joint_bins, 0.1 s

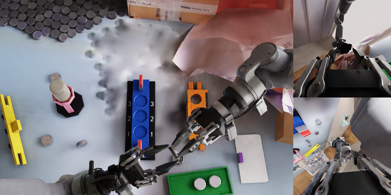R joints -125 -36 57 107 -87 -6 69, 238 -54 263, -46 86 -22, -77 -26 58, 33. L joints 166 40 -67 -115 28 -33 -64, 230 -34 258, 13 -94 32, -67 -33 -67, 52. Camera 118 44 1002, 34 -7 -94, -20 -98 0

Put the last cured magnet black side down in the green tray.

131 132 126 127 126 130 132 0 128 124 130 130 135 124 124 153
